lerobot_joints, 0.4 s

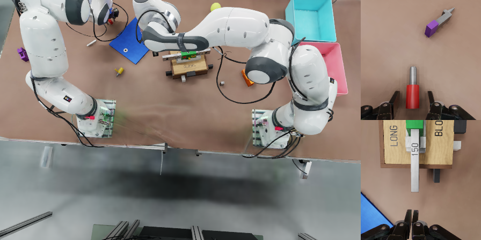R joints 66 45 0 -66 -2 111 144, 303 170 171, 0 0 -100, -97 -23 0, 3. L joints -28 33 24 -126 5 171 -54, 622 516 19, 30 23 -93, 62 -79 0, 43. Camera -246 9 1035, 22 1 -98, 6 -100 0
{"right_j1.pos": 66.1, "right_j2.pos": 44.9, "right_j3.pos": 0.1, "right_j4.pos": -65.6, "right_j5.pos": -1.5, "right_j6.pos": 111.4, "right_j7.pos": 143.7, "right_grip.pos": 4, "left_j1.pos": -28.4, "left_j2.pos": 33.1, "left_j3.pos": 24.5, "left_j4.pos": -125.7, "left_j5.pos": 5.5, "left_j6.pos": 170.9, "left_j7.pos": -53.6, "left_grip.pos": 51}

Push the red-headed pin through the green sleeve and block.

{"right_j1.pos": 66.1, "right_j2.pos": 44.9, "right_j3.pos": 0.1, "right_j4.pos": -65.6, "right_j5.pos": -1.5, "right_j6.pos": 111.4, "right_j7.pos": 143.7, "right_grip.pos": 3, "left_j1.pos": -28.5, "left_j2.pos": 32.3, "left_j3.pos": 24.7, "left_j4.pos": -126.4, "left_j5.pos": 5.6, "left_j6.pos": 170.7, "left_j7.pos": -53.6, "left_grip.pos": 52}
